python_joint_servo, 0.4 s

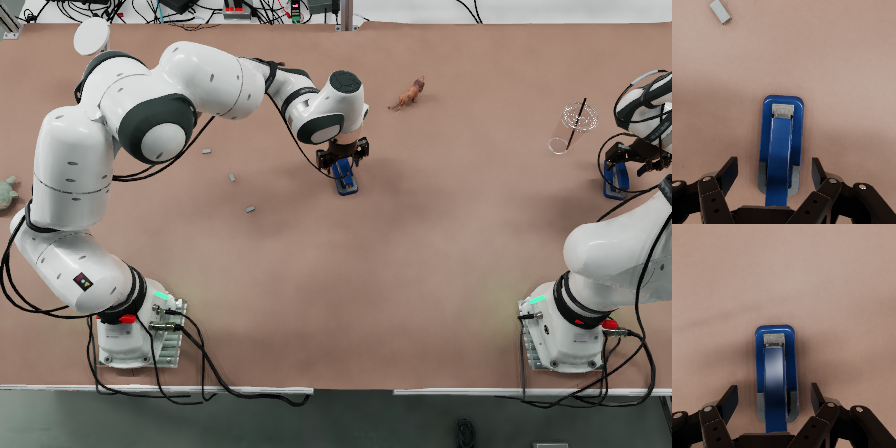R joints -14 11 -17 -145 10 156 -26, 383 -772 48, 0 -1 -100, -23 -97 1, 80. L joints -43 35 -11 -105 13 140 -81, 389 18 46, -1 0 -100, 32 -95 -1, 80. Camera -286 19 1137, 42 1 -91, 1 -100 -1
right.servo_j([-0.248, 0.200, -0.290, -2.537, 0.171, 2.725, -0.448])
right.gripper.move(0.080)
left.servo_j([-0.751, 0.617, -0.197, -1.836, 0.228, 2.437, -1.406])
left.gripper.move(0.080)

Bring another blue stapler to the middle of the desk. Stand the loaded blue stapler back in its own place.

right.servo_j([-0.286, 0.286, -0.244, -2.504, 0.246, 2.768, -0.515])
left.servo_j([-0.756, 0.685, -0.188, -1.787, 0.244, 2.461, -1.387])
